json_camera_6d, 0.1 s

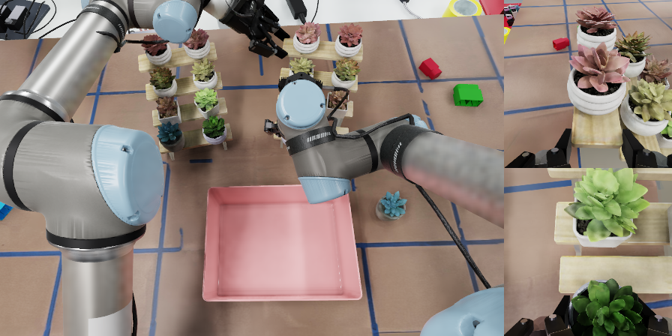R 104 -85 816, 9 5 99, 99 10 -9, 62. L 81 -306 818, 79 35 51, -14 91 -40, 51. Camera 802, -4 -41 -91
{"right": {"position": [0.104, -0.085, 0.816], "rotation": [0.107, -0.993, 0.038, 0.990, 0.103, -0.095], "gripper": 0.062}, "left": {"position": [0.081, -0.306, 0.818], "rotation": [0.601, -0.243, -0.761, -0.139, 0.906, -0.399], "gripper": 0.051}}

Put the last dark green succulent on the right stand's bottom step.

{"right": {"position": [0.103, -0.100, 0.835], "rotation": [0.109, -0.993, 0.035, 0.990, 0.105, -0.094], "gripper": 0.022}, "left": {"position": [0.081, -0.307, 0.818], "rotation": [0.601, -0.243, -0.761, -0.139, 0.906, -0.399], "gripper": 0.011}}
